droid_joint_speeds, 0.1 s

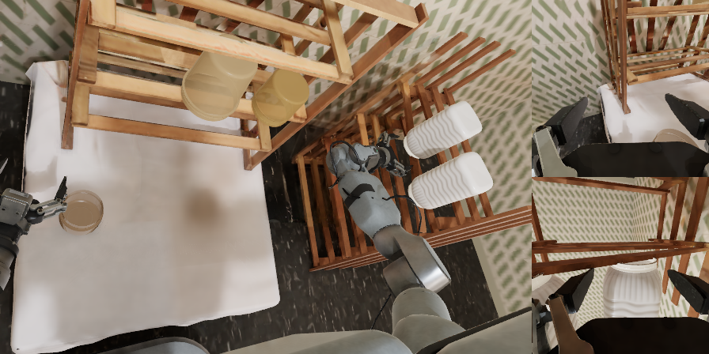R joints -29 43 -12 47 -112 -23 -68, 499 -806 277, 19 -98 -6, 98 19 -1, 100. L joints 87 -68 -27 -104 -15 -1 14, 470 193 216, 90 -34 -26, -36 -93 -1, 100. Camera 138 192 1028, 30 -51 -81, -19 -86 47

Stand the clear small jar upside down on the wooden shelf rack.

[-0.08, -0.02, -0.02, 0.24, -0.04, 0.00, -0.19, 0.00, 0.08, 0.17, 0.15, 0.51, 0.01, -0.60, 0.46, 0.00]
